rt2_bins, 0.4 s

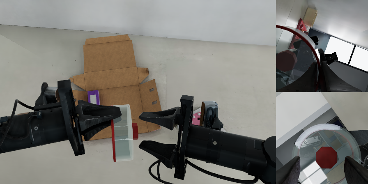R 179 -24 304, 22 95 -22, -61 -4 -79, 55. L 189 40 346, 34 -93 -11, 34 1 94, 4. Camera 21 -21 713, 51 5 -86, 9 -100 0

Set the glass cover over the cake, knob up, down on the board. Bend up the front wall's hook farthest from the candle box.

0 126 136 128 126 129 128 131 128 128 128 128 128 128 255
